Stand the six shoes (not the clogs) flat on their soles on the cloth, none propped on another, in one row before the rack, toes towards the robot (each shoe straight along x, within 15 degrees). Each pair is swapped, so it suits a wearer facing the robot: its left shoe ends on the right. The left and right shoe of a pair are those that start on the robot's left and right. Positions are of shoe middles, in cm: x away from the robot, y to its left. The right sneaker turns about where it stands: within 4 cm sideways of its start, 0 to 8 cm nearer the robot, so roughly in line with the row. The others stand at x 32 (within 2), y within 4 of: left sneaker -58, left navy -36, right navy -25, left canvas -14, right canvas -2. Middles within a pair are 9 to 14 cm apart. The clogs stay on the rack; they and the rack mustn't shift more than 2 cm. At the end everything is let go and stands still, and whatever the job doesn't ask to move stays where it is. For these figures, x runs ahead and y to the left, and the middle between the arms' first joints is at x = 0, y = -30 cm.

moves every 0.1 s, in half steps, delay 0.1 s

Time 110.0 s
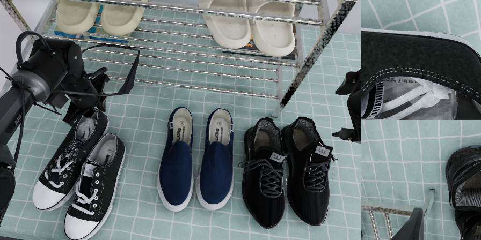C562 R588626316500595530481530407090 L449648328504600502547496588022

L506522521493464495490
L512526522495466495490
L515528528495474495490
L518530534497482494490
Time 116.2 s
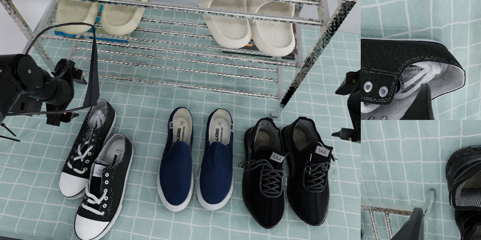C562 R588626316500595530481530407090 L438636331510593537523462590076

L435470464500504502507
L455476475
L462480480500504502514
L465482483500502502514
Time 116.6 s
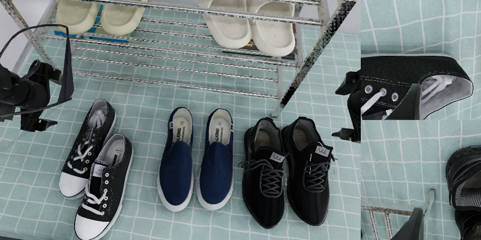C562 R588626316500595530481530407090 L429633326511593535523464590089

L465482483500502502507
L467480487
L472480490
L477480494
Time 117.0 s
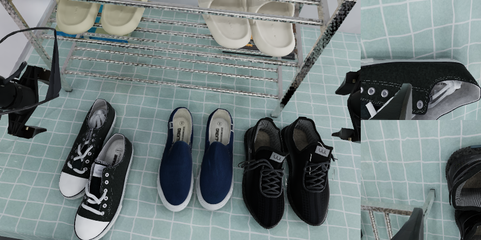C562 R588626316500595530481530407090 L424632323511594532523466591099

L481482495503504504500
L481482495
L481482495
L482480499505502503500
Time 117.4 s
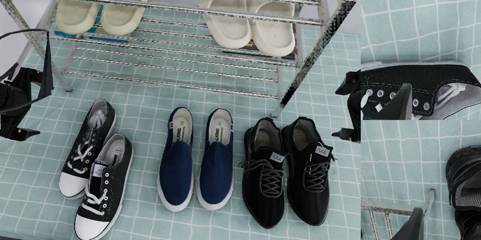C562 R588626316500595530481530407090 L421631321511594531524467591099

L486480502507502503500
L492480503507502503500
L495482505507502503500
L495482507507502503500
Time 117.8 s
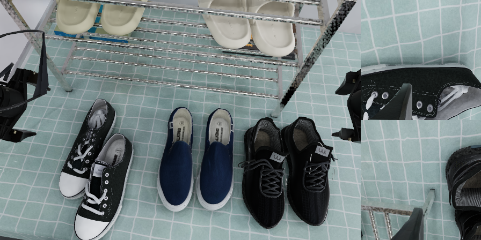C562 R588626316500595530481530407090 L420631321511595530524468592099

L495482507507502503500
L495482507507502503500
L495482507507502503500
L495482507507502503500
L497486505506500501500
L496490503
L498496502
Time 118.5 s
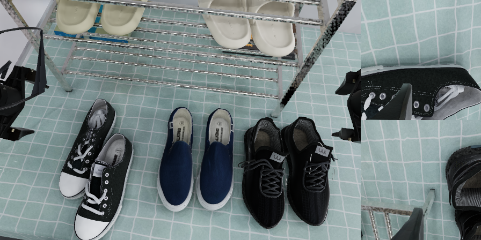C562 R588626316500595530481530407090 L420629321510594532525466591099

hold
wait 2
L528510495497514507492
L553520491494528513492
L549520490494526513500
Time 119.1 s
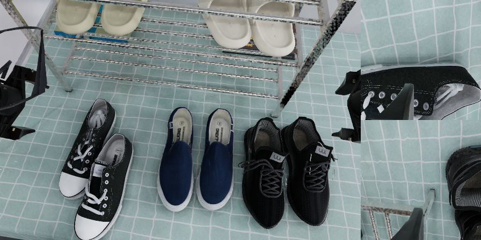C562 R588626316500595530481530407090 L422629321511594532527466590094

L553530487492530515491
L559534486491532518492
L547528488492526513500
L551530488492528513491
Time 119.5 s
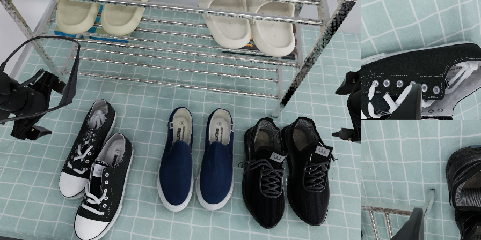C562 R588626316500595530481530407090 L432633319509596527545472585084

L558538484490532516491
L549534488490528514495
L551538488490530514491
L559542486488534514491
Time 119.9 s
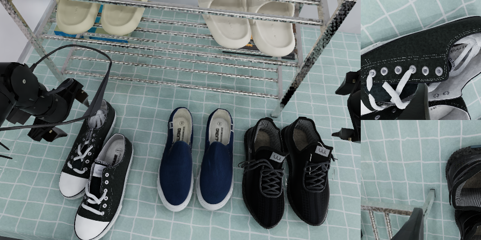C562 R588626316500595530481530407090 L441636317508597522559477577074

L547536488490528512495
L546536486490528512491
L544536487490528512491
L546536486490528512500
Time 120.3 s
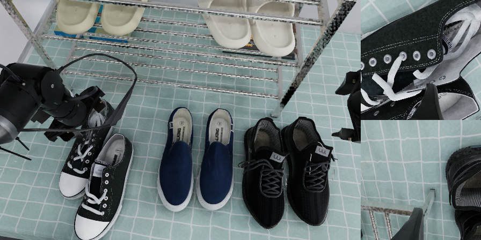C562 R588626316500595530481530407090 L449639316506598518572483567061

L531528489491520510500
L525522492493516507492
L521520492493516507492
L521520492493516507500
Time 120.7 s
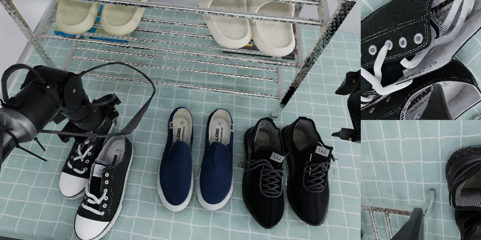C562 R588626316500595530481530407090 L455643314505599514579488559054

L519518493493514507500
L517514495495512507500
L515514495495512507500
L513514496495512507500
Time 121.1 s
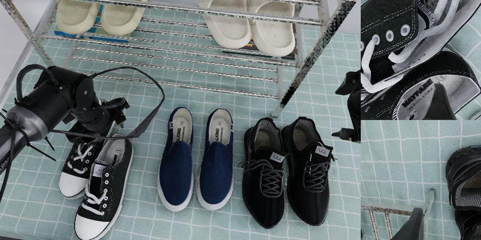C562 R588626316500595530481530407090 L459644314505599511583490554052

L513514496495510507500
L510512496497508507500
L504510497500548510500
L500508498500586514500
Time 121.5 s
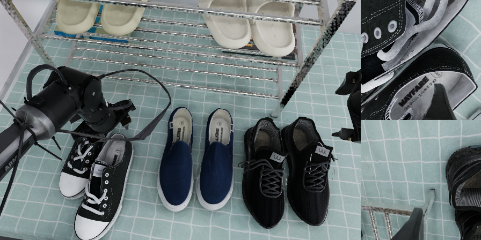C562 R588626316500595530481530407090 L461645313504599511587491549052

L498508498503616518500
L497508496503626520500
L497510496503628520500
L495510497503626520500
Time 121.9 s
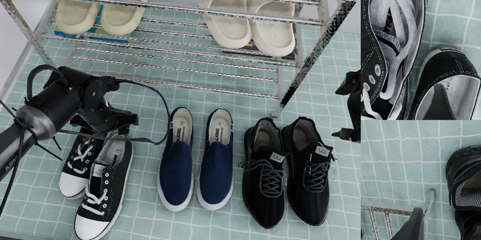C562 R588626316500595530481530407090 L461645314503599510599498490052

L495510497503626520500
L495510495503626520500
L495510495503628520500
L495510495503628520500
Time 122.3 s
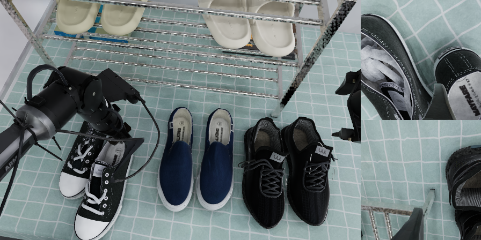C562 R588626316500595530481530407090 L462645314503599511567506426052

L493510495501626520500
L495510495501626518500
L495510495500586514500
L495508497499546508500
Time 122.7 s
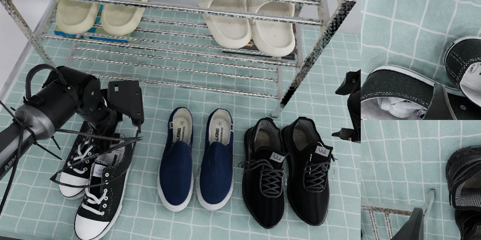C562 R588626316500595530481530407090 L461645314503599512503512401052

L498508498496512503500
L497508496
L497508496
L499508496
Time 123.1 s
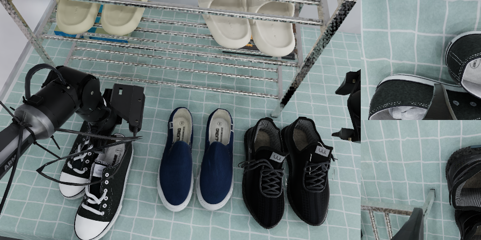C562 R588626316500595530481530407090 L461645314503599512490513401052

L500508498
L500508498
L500508498
L500508498
L499508496
L499506496
L500504498
L500504498
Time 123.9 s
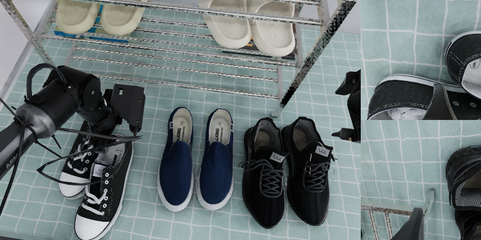C562 R588626316500595530481530407090 L461646314503599511490512401052

L500504498
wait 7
L502526500502498498500
L504552499501494496500
L505566503501494496500
L506568509504494497500
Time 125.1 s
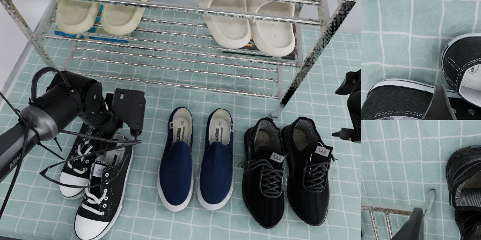C562 R588626316500595530481530407090 L461650313503599510491510401052

L506564511
L506562511
L509542507
L512520502
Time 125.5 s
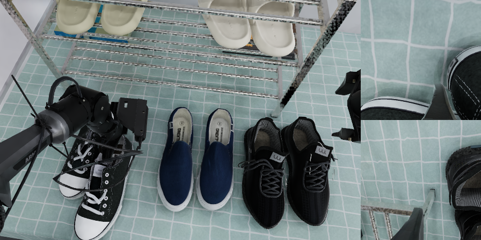C562 R588626316500595530481530407090 L462661314504599510493511401052

L512506498502500500460
L508504497502502500460
L506504499502502500464
L503504495500500500483
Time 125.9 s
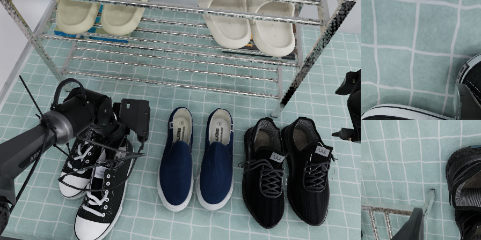C562 R588626316500595530481530407090 L463662315505599512494513401017

L503502491498500500486
L501502492498500500486
L501502492498500500486
L509492494498498500490
L515482495498494500490
L523468506498490498490
L529456517498486498490
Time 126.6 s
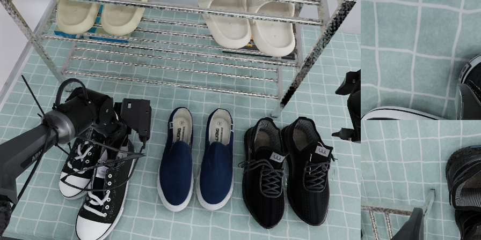C562 R588626316500595530481530407090 L464662316505599512496512401016

L531446529500484498490
L534442535500482498490
L522458523500488500490
L511474508
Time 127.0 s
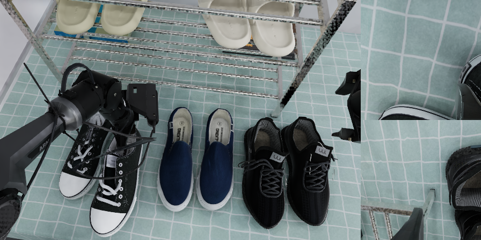C562 R588626316500595530481530407090 L469655321505599512505512401016

L502486498
L499490496
L502490498
L502488500
